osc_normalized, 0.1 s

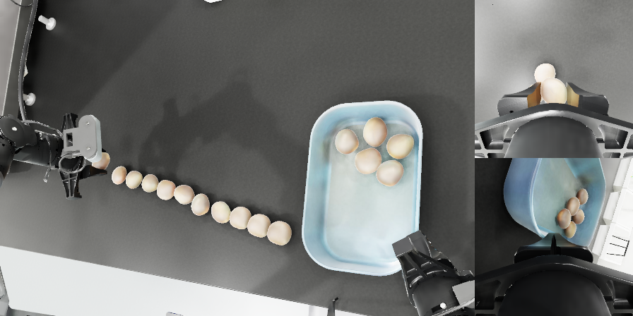R 206 -106 70, 71 41 -57, 48 31 82, 0. L 307 503 79, 5 10 -99, 97 24 7, 36. Camera 172 -218 693, 19 53 -83, 12 -85 -52

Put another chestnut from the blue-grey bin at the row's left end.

[0.000, 0.000, 0.000, 0.000, 0.000, 0.000, 1.00, 0.002, 0.060, -0.024, 0.000, 0.000, 0.000, 0.61]
